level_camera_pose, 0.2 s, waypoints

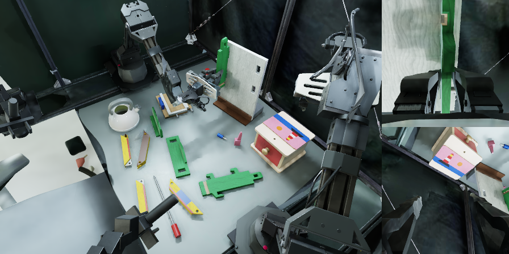R 304 429 424, 18 88 44, -95 4 32, 61. L 106 600 797, 69 0 73, -73 2 69, 12. Camera 794, -1 76 65, 100 1 0
R576607356518588544405504532061 L526650449569500573427502569012

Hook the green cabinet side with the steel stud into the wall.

R576610359516589542405502531062 L526650449569500573427502569034
